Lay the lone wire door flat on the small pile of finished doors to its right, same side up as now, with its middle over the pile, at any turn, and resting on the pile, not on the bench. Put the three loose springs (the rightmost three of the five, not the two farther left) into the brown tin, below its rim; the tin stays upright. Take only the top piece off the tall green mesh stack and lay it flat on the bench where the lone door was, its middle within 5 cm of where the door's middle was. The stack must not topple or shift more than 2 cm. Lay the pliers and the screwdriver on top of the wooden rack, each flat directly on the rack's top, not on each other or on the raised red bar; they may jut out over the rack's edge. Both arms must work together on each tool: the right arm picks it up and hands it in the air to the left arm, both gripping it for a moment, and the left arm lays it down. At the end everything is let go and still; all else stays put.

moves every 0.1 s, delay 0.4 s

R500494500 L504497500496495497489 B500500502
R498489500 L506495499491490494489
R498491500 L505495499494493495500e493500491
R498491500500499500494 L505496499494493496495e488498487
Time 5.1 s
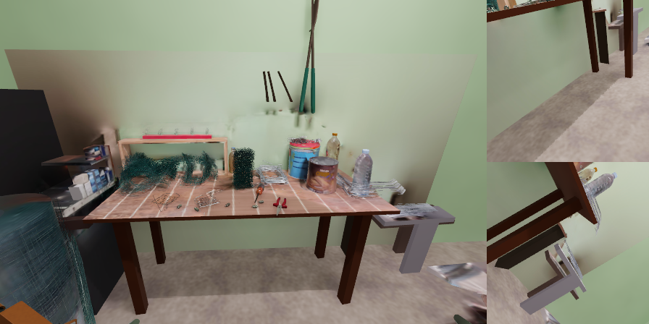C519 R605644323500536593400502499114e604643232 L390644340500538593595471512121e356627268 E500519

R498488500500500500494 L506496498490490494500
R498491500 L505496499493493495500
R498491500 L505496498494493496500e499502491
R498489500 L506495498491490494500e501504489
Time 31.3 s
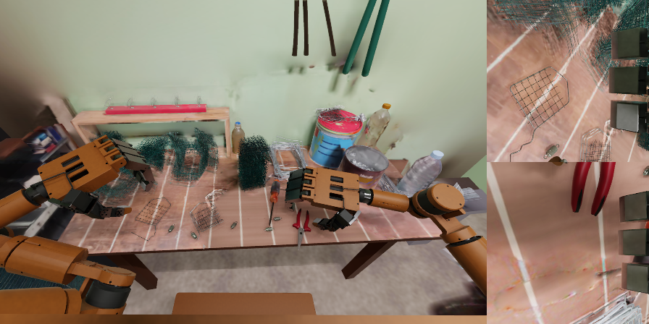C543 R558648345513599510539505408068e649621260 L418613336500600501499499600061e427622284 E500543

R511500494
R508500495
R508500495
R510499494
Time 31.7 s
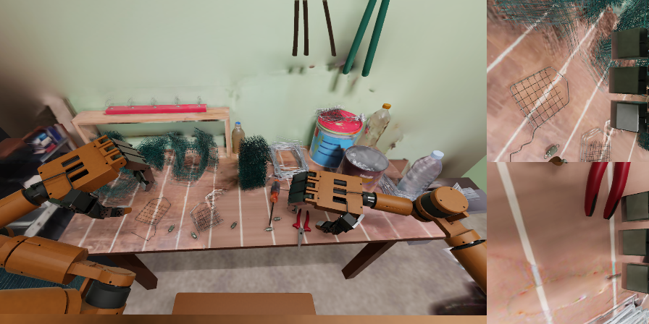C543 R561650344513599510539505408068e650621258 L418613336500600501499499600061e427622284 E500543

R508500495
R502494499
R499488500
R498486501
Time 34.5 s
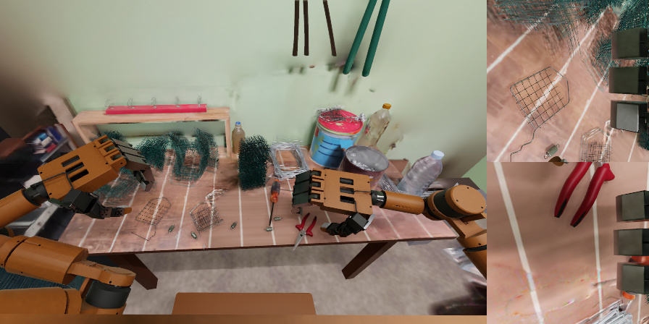C543 R560642338511599509542503410062e653619257 L418613336500600501499499600061e427622284 E500543

hold
R501504505500498500500
R501508509500495500500
R500508510500494500500
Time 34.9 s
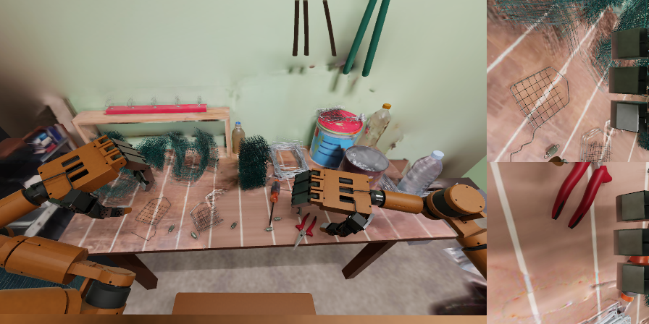C543 R560642337511599508543502410062e653619258 L418613336500600501499499600061e427622284 E500543

R500507510500494500500
R500506508500495500500
R500508505
R499511503
R500513503
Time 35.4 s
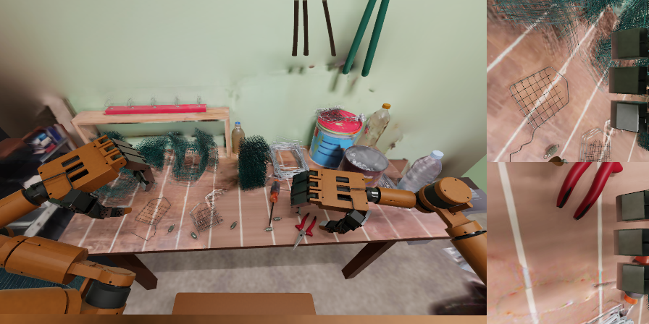C543 R560646341511599509549502413062e650619263 L418613336500600501499499600061e427622284 E500543

R500510502
R499506500500500500490
R500505500500500500490
R500504500500500500492
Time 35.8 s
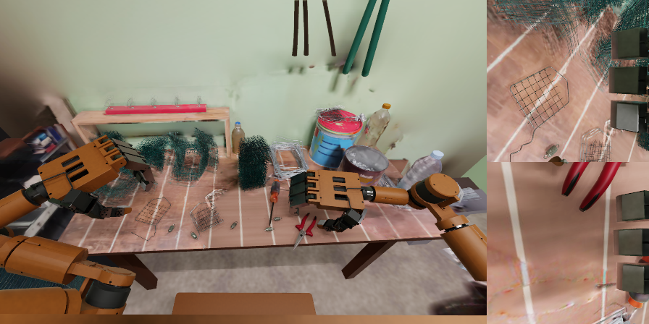C543 R560649344510599509551503414062e647620267 L418613336500600501499499600061e427622284 E500543

R500504500500500500490
R501506499500500499475
R501503500501500499474
R501508498
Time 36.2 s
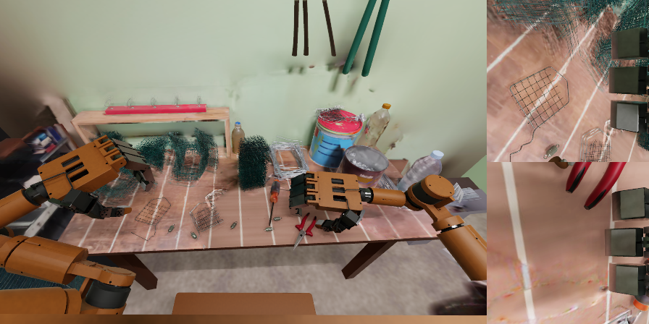C543 R560652344510599509551503414046e646621267 L418613336500600501499499600061e427622284 E500543

hold
hold
R501502500
R501496500
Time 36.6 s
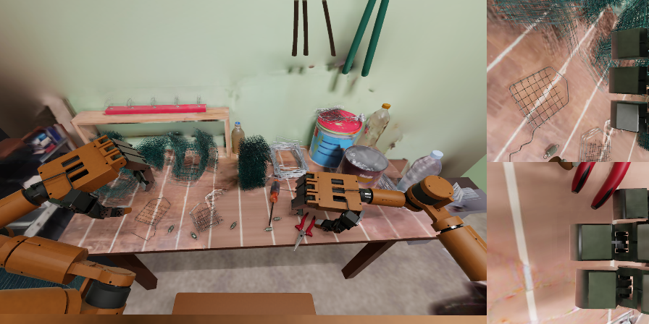C543 R560652344509599509551503414017e646621267 L418613336500600501499499600061e427622284 E500543

R500490500
R500488500
R500486501
R500485501
R501485500
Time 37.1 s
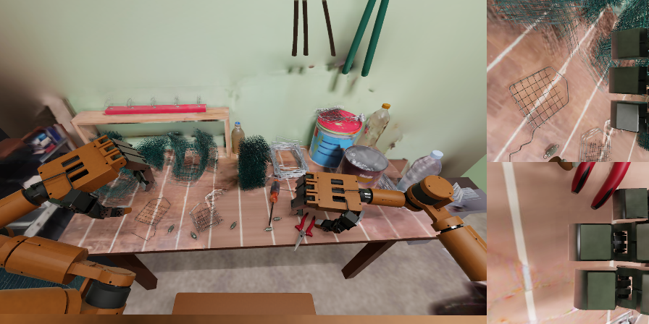C543 R560652344510599509551503414016e646621267 L418613336500600501499499600061e427622284 E500543

R501489500
R500495500
hold
hold
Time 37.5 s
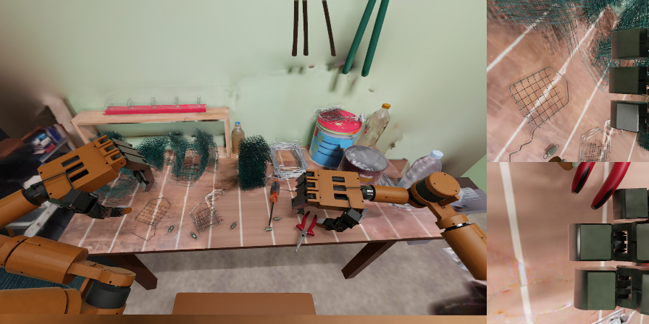C543 R560647343511599509552502415016e647619267 L418613336500600501499499600061e427622284 E500543

hold
R494491502504497501500e496500504
R481471505515491501500e488501513
R465444506530484502500e477502524
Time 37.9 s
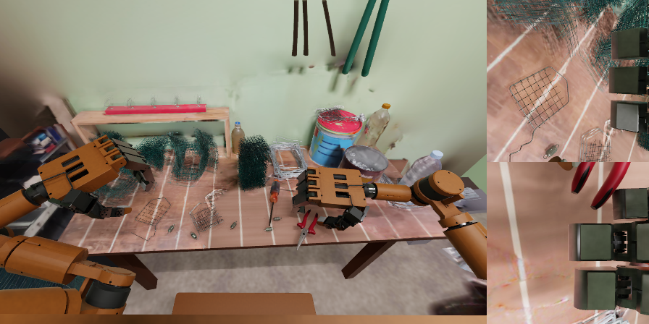C543 R560645343511599509552502415016e647619268 L418613336500600501499499600061e427622284 E500543

R454419505543478503500e467501533
R451402501552476504500e459497540
R454392494559476505500e454493542
R461390485562478505500e451488541
R471396477560481505500e451484538
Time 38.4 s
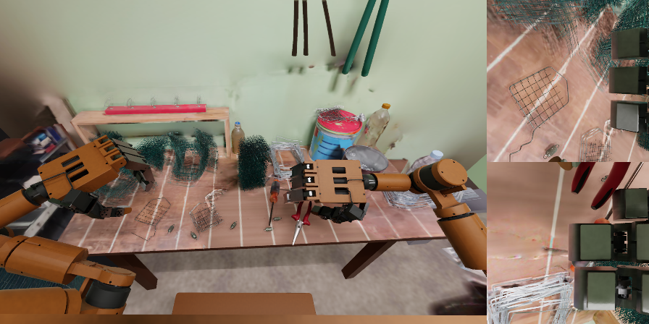C543 R550628346505590543565530430016e641619275 L418613336500600501499499600061e427622284 E500543

R481409472555485504500e454482532
R489427472547489504500e460482525
R494447477535493503500e469485517
R497470486520496502500e482490510
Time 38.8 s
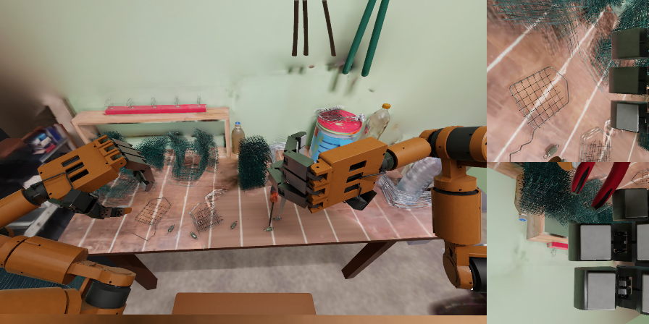C543 R532582342475523594574567503016e622616291 L418613336500600501499499600061e427622284 E500543

R499489495507498501500e493496503
hold
hold
hold
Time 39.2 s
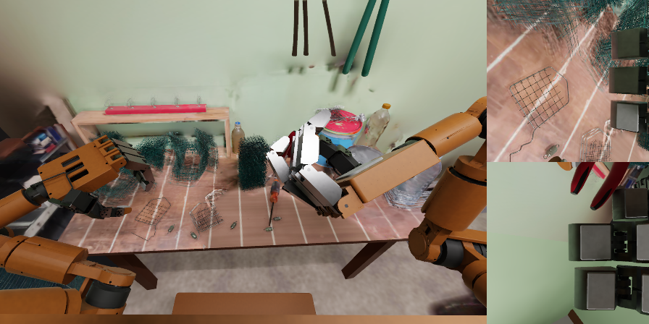C543 R528554331462463585567553553016e607610301 L418613336500600501499499600061e427622284 E500543

hold
L501498501e501498501
L503493506501500499500e501498501
L507486511503501497500e500499500
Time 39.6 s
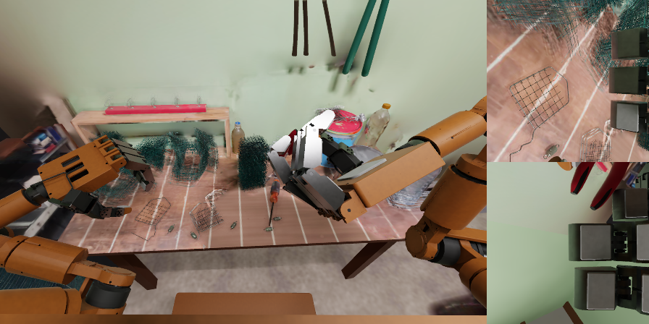C543 R528554331461460583567550555016e606609302 L418613336500600501499499600061e427622284 E500543

L511479515504502495500e499500500
L516472519504503493500e498500501
L521467521505504492500e497500500
L525462521505505491500e497500500
L530457519504506489500e496500500
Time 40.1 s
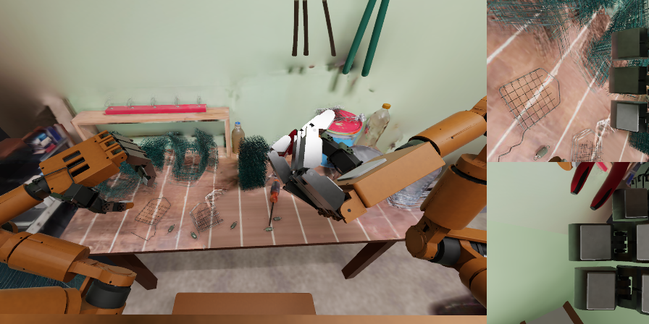C543 R528553330461460583566550555016e606609302 L420609339504600503499497600061e427622284 E500543

L536455517503508487500e495501499
L541454513502509486500e495502498
L544453509500510485500e494502498
L547455505498512485500e492502498
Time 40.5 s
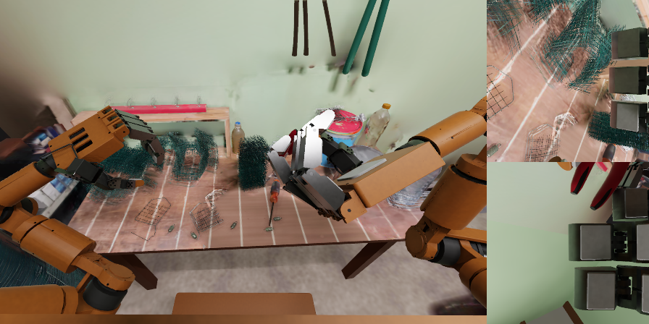C543 R528553330461460583566550555016e606609302 L430594348517598509505490599061e426622284 E500543

L550458500495513485500e491502498
L552462496492513485500e491503497
L552468494490513486500e490503496
L551474491488513487500e490503497
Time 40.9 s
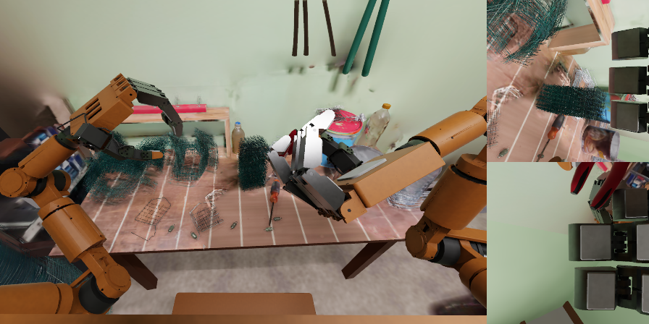C543 R528553330461460583566550555016e606609302 L448574353540592505517487598061e424623284 E500543

L550481490487512489500e489503496
L549488490485511490500e487503496
L546495489484510491500e487503496
L543502490484509493500e487503497
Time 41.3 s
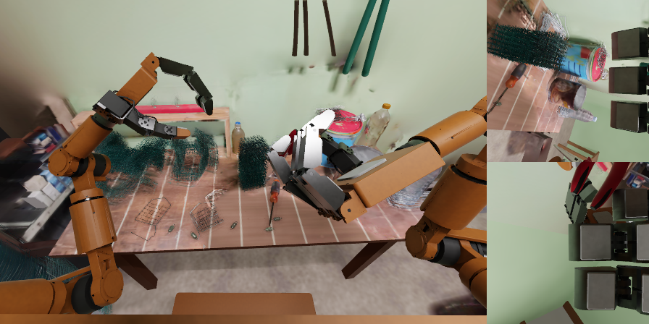C543 R528553331461460583566550555016e606609302 L471558351558580483535494594061e419624282 E500543

L541507491484508495500e487502498
L537511492484506496500e488501498
L532515493485505497500e489502497
L527517493487504499500e490501498
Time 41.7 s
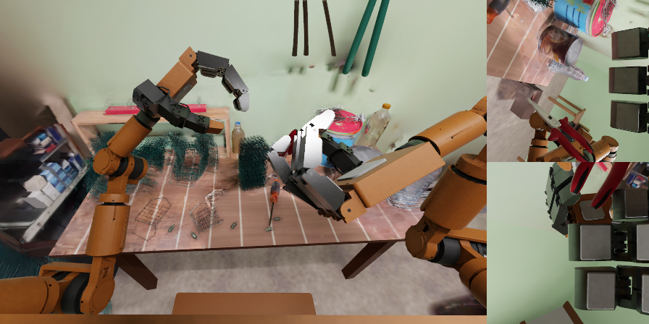C543 R528553331461460583566550555016e606609302 L492554346564564456550509586061e414626281 E500543

L522516494489503499500e491501499
L517515496491501500500e492501499
L512511497493501500500e494500499
L507507499497500500500e497500500
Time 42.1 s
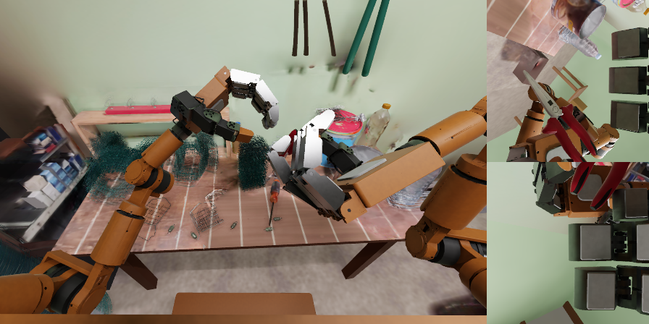C543 R528553331461460583566550555016e606609302 L507560342562547437559525577061e409627279 E500543

L502502499e499500500
hold
hold
hold
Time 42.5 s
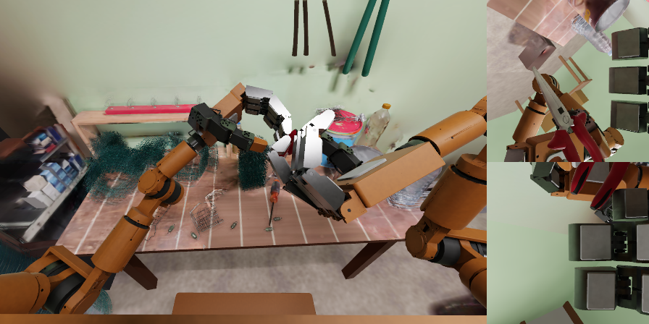C543 R528553331461460583566550555016e606609302 L514565340560539431561534572061e407627279 E500543

hold
L502502498500500500514
L503505496500500500514
L502505496e494500500
L503503496e491498503
L503501496
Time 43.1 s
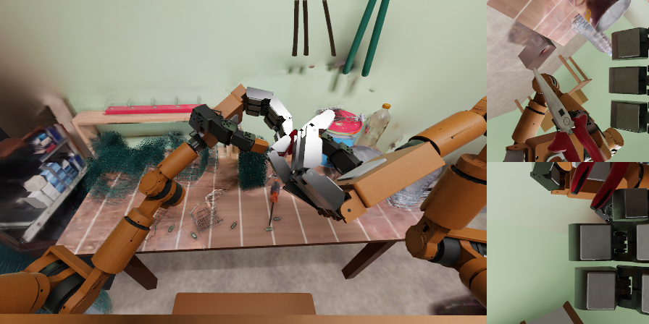C543 R528553331461460583566550555016e606609302 L514566340561539431560535572067e406627279 E500543

L503501496
L504501496
L503501496e496498502
L503500496e494498503
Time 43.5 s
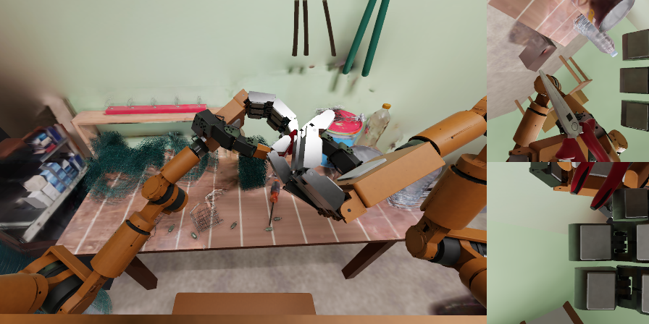C543 R528553331461460583566550555016e606609302 L515568339561538430560535572074e405628278 E500543

L502499497
hold
L501501499500500500496
L502501498
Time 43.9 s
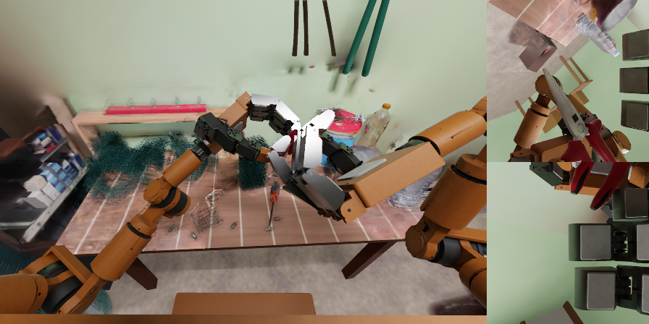C543 R528553331461460583566550555016e606609302 L517569337561539430560535572074e404628277 E500543

L502500498
L502500498e496498503
L501501498e496498502
L501499498
